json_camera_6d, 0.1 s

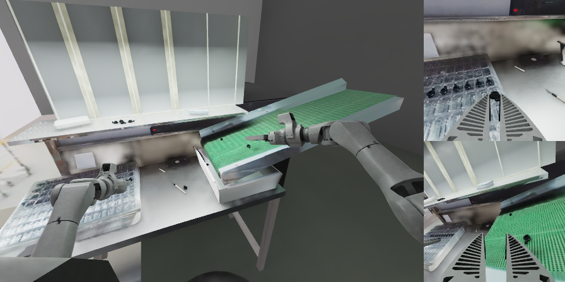R 193 -12 836, -68 5 74, 74 1 68, 44. L -433 212 861, -10 16 98, 99 -6 11, 19. Base. Camera 695, -1 -89 -45
{"right": {"position": [0.193, -0.012, 0.836], "rotation": [-0.023, -0.999, 0.047, 0.737, 0.014, 0.675], "gripper": 0.044}, "left": {"position": [-0.433, 0.212, 0.861], "rotation": [-0.080, -0.985, 0.154, 0.992, -0.064, 0.109], "gripper": 0.019}, "base": [0.000, 0.000, 0.000]}

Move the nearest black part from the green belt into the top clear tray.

{"right": {"position": [0.193, -0.012, 0.837], "rotation": [-0.023, -0.999, 0.047, 0.737, 0.014, 0.675], "gripper": 0.045}, "left": {"position": [-0.435, 0.215, 0.863], "rotation": [-0.084, -0.984, 0.156, 0.991, -0.067, 0.112], "gripper": 0.015}, "base": [0.000, 0.000, 0.000]}
